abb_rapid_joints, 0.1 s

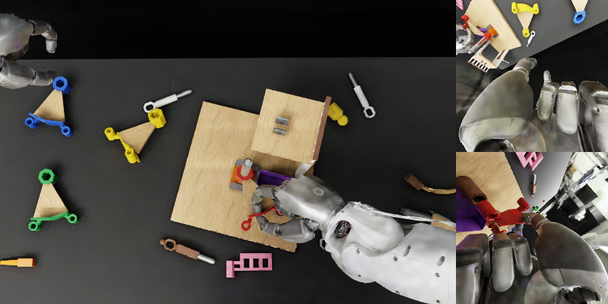R joints 76 -44 -27 97 -76 -29 3, 336 -17 96, -19 67 -71, -98 -18 9, 2, tips -42 -89 189, -40 -97 189, -26 -77 96, -8 -80 90, 10 -86 79. L joints 111 -60 -26 73 -80 14 8, 565 331 251, 3 -26 -96, 99 12 0, 30, tips -48 76 194, -46 114 194, -25 79 99, -6 81 93, 14 87 84. Camera 260 33 1030, 20 0 -98, 2 -100 0
T_ROB_R: MoveAbsJ [76.3,-43.7,-26.9,97.3,-75.8,-29.1,3.0], vmax, fine, tool0;
T_ROB_R: g_MoveTo 1.8;
T_ROB_R: Set_thumb [-42.2,-89.0,189.2];
T_ROB_R: Set_index [-40.0,-96.6,189.4];
T_ROB_R: Set_middle [-26.4,-77.1,95.7];
T_ROB_R: Set_ring [-8.3,-80.1,90.2];
T_ROB_R: Set_little [9.9,-86.3,79.1];
T_ROB_L: MoveAbsJ [110.8,-60.2,-25.7,73.2,-80.3,14.2,7.6], vmax, fine, tool0;
T_ROB_L: g_MoveTo 30.3;
T_ROB_L: Set_thumb [-47.8,75.9,194.0];
T_ROB_L: Set_index [-46.0,114.2,194.3];
T_ROB_L: Set_middle [-24.8,79.4,98.6];
T_ROB_L: Set_ring [-5.6,81.1,93.1];
T_ROB_L: Set_little [13.8,86.8,83.6];

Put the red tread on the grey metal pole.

T_ROB_R: MoveAbsJ [75.8,-43.1,-27.1,96.5,-76.3,-29.5,3.5], vmax, fine, tool0;
T_ROB_R: g_MoveTo 0.0;
T_ROB_R: Set_thumb [-42.2,-88.8,189.3];
T_ROB_R: Set_index [-39.8,-96.3,189.2];
T_ROB_R: Set_little [9.9,-86.3,79.0];
T_ROB_L: g_MoveTo 32.1;
T_ROB_L: Set_thumb [-47.7,76.3,193.9];
